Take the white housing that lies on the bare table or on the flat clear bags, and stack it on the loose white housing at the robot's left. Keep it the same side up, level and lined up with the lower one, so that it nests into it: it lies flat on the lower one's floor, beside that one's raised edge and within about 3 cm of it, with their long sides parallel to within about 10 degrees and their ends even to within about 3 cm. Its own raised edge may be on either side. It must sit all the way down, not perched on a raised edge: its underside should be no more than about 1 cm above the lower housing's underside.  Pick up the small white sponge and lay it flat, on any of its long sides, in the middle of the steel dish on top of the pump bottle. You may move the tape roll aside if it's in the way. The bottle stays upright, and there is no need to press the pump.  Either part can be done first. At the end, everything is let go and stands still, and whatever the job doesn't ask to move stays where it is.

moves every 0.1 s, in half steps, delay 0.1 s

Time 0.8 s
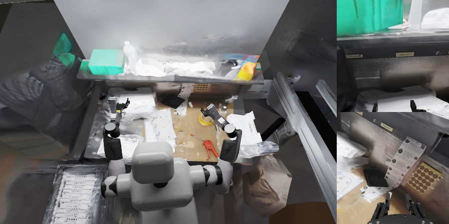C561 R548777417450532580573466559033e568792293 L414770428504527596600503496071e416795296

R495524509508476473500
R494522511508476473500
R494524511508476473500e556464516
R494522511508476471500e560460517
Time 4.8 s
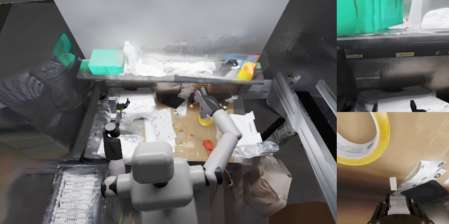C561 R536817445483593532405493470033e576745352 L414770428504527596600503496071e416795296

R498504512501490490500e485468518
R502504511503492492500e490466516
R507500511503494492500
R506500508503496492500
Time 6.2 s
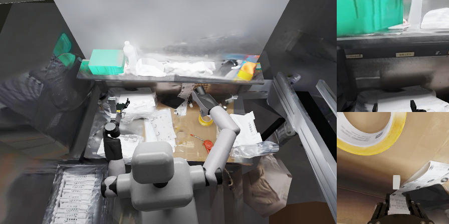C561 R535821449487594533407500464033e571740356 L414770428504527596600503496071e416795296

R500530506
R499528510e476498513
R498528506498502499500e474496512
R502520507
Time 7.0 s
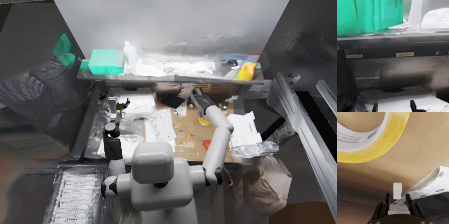C561 R534829452488594532406500465033e564741359 L414770428504527596600503496071e416795296

R499514502
R499514504
R501514503
R502508501
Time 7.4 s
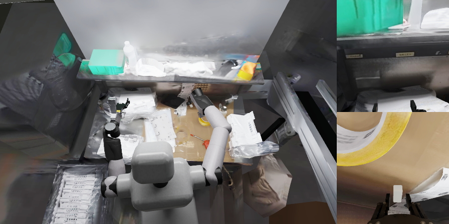C561 R534831453488594532406500465033e562742360 L414770428504527596600503496071e416795296

R501504498e497492503
hold
R504500501
hold
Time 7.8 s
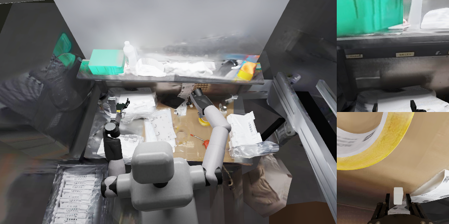C561 R534832452488594532406500465033e561741360 L414770428504527596600503496071e416795296

hold
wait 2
R500500500500500500494
R500500500500500500494
R500500500500500500488
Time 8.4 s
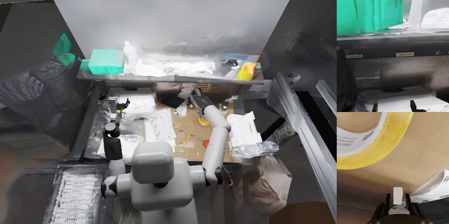C561 R534832452488594532406500465028e561741360 L414770428504527596600503496071e416795296

R500500500500500500488
R500500500500500500488
R500500500500500500489
R500500500500500500491
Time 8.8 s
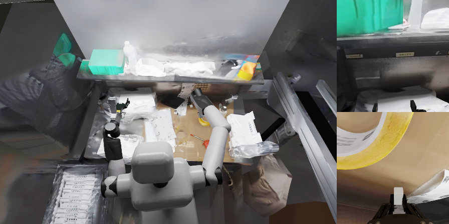C561 R534832452488594532406500465012e561741360 L414770428504527596600503496071e416795296

R500500500500500500493
R500500500500500500495
R500500500500500500495
R500500500500500500495
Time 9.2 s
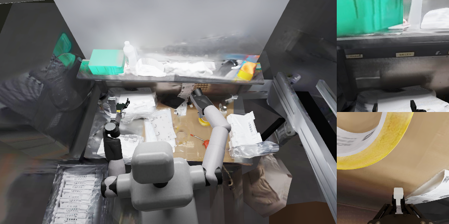C561 R534832452488594532406500465008e561741360 L414770428504527596600503496071e416795296

R500500500500500500504
hold
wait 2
R503476499
R505452498
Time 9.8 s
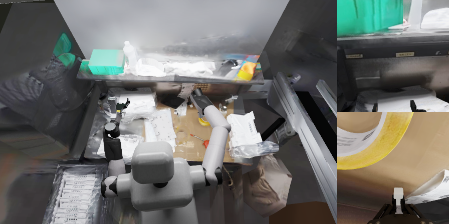C561 R534831452488594532406500465008e564740359 L414770428504527596600503496071e416795296

R532436488502508501500
R556434473504514499500
R579434462504518499500
R581436457504518501500
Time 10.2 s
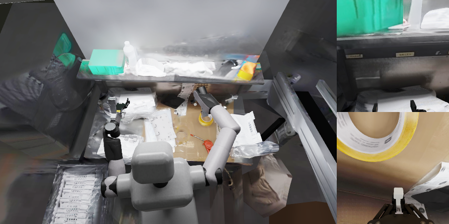C561 R545818448492594534403502474008e576735354 L414770428504527596600503496071e416795296

R583434453504518501500e585462439
R582434449506518502500e579460435
R575442461504514499500
R565456468502510501500
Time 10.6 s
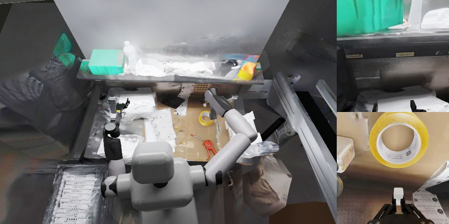C561 R562806439496593538401501487008e591730343 L414770428504527596600503496071e416795296

R555462471501510503500
R536476481501508503500
R539480486500506500500
R551478482498506499500
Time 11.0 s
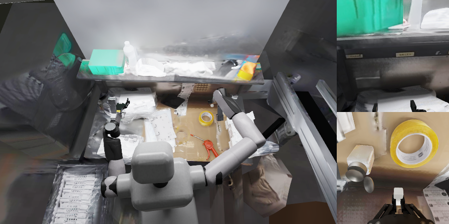C561 R571801435497593538400500493008e597727336 L414770428504527596600503496071e416795296

R566472481498510499500
R545482488500508500500e513480481
R541486491500506500500e508480488
R546486491498506499500
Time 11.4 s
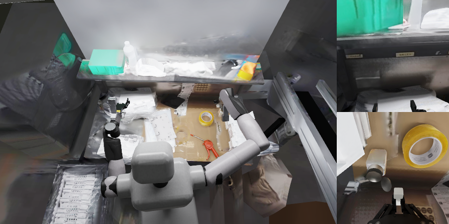C561 R580797431499593537400500497008e599725332 L414770428504527596600503496071e416795296

R547486493498508499500
R538492494498506499500
R529494496
R523494495497504501500
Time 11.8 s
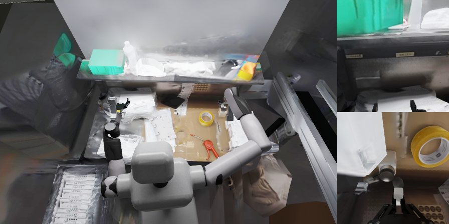C561 R588795431501593536400500501008e600724331 L414770428504527596600503496071e416795296

R520496497
R517496500
R513496498e501482498
R514496496500502500500e501480498
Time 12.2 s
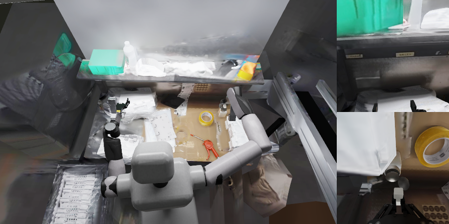C561 R590795430500594535400499502008e600723330 L414770428504527596600503496071e416795296

R518492498
R513494500500502500500
R511498498
R505500498
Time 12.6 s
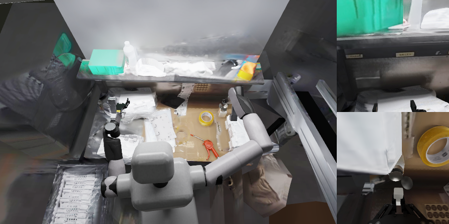C561 R593794430501594535400500503008e600721330 L414770428504527596600503496071e416795296

hold
hold
R503506499500508500500
R503514499500514500500
R500520500498518499500
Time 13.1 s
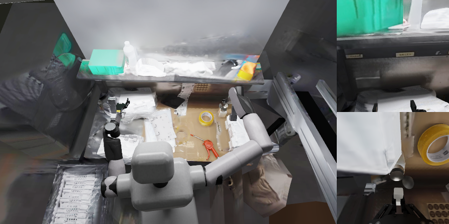C561 R594795430503594535400499510008e600721330 L414770428504527596600503496071e416795296

R496524499498520499500
R496524501499518497500
R496524499498518499500
R491524501498518499500
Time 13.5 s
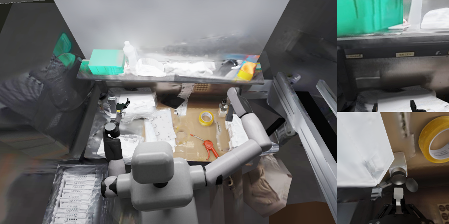C561 R594799431508594534403499525008e599722332 L414770428504527596600503496071e416795296

R496524501498520499500
R496526499498514499500
R501522498501510498500
R501520498500508500500
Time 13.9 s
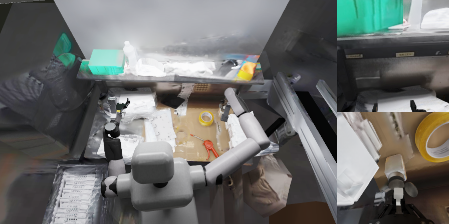C561 R594803431513594533407500537008e598723334 L414770428504527596600503496071e416795296

R495514496
R496512499
R500512500
R501516498
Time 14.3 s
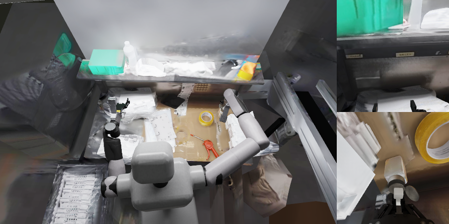C561 R593805431512594532407499538008e598723334 L414770428504527596600503496071e416795296

R501516498
R500510500
R500504500
hold
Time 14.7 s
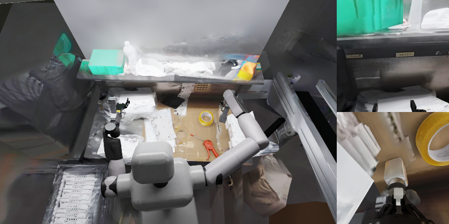C561 R593807431512594532407499538008e598724335 L414770428504527596600503496071e416795296

hold
hold
R500502500498500499517 L512510496494504500461
R500502500498500499517 L524520492488508498461
R500502500500500500512 L541528487480512497474
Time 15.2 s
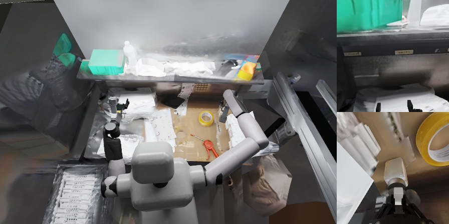C561 R593807431513594532407500538022e598724335 L416773427506532595600501493038e416795297

L550536484472514496493
R499482491 L555534482472514494500
R495464485 L555534482472510494500
R491466490 L540526489480506495500
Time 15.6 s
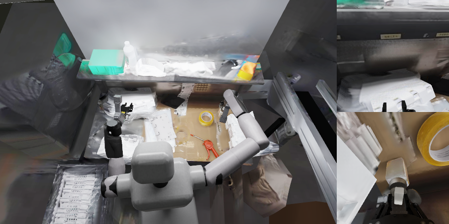C561 R594804429513594531408500538024e599723333 L428781423517550585598493484032e412793301

R489458490 L531532485478502501500e416466521
R489444483 L538540482473500499500
R488450492 L534534482477500498500e456472527
R492462499 L534534482475494498500e489484530
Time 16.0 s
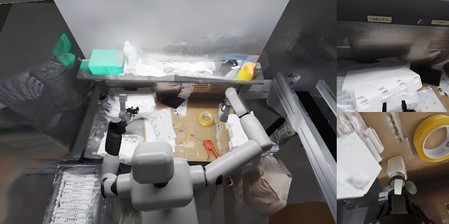C561 R592796427513594532408500538024e600721330 L435788419520562576598487485032e403789305

R496466499 L542540479472488496500
R496474501 L536522487484494497500
R496488501 L537524486485490495500e527502518
R496498499 L535538479475482493500e528500523
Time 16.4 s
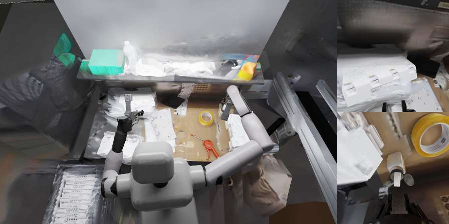C561 R592791427513594532408500538024e601720330 L441795415515573566599483496032e403786311

R496500499 L545544474473480492500
R496498499 L540540476475478493500
R496498499 L498530487483486507500e387390560
R496498499 L491522495488488509500e445418548
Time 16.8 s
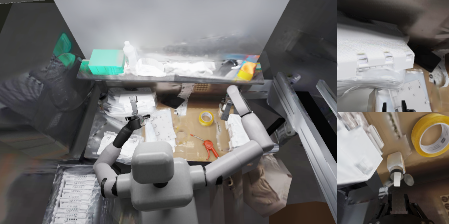C561 R592791427513594532408500538024e601720330 L450803410512583554597478512032e393775320

R496500499 L512524489485486501500
R496500499 L513524488485486501500
R496500501 L507518492489488500500
R496500501 L505514493491490501500
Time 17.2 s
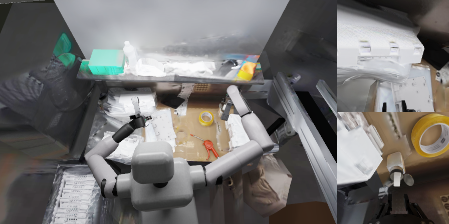C561 R592791427513594532407500538024e601720330 L453808407508588546595479524032e388764328

L505514493492492499500e496468522
L503510497494494500500
L501508498496494501500
L505506498496496501500
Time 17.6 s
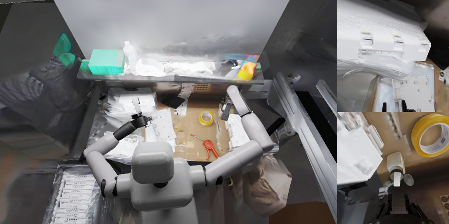C561 R592791427513594532407500538024e601720330 L454810406507591542593479530032e388759331

L506508496496496501500e501478515
L505508498496494501500e501476515
L503506499496496501500
hold
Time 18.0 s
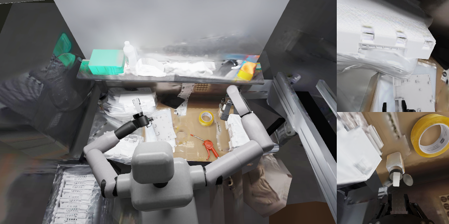C561 R592791427513594532407500538024e601720330 L455812405505592539592480534032e388757333

hold
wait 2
L502520507
L504538512
L504534506
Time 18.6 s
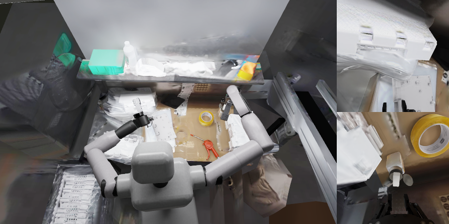C561 R592791427513594532407500538024e601720330 L455815407505592539592480534032e389757334

L502528505
L503526510e502494505
L502528507e500492506
L499520508
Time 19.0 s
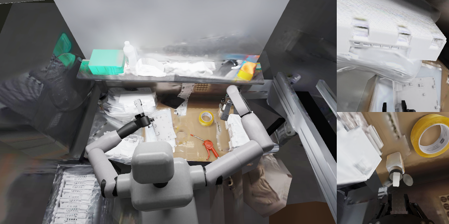C561 R592791427513594532407500538024e601720330 L456821408505592538592480534032e390757334

L501510504
L501510504
L502512505
L502516505
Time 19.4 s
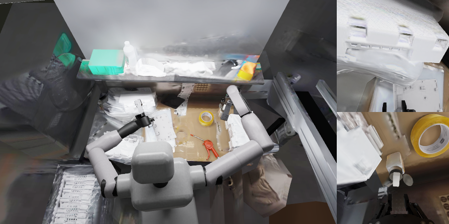C561 R592791427513594532407500538024e601720330 L456823409505592538592481535032e391757335

L503516503
L501516503
L502510501
L500504500
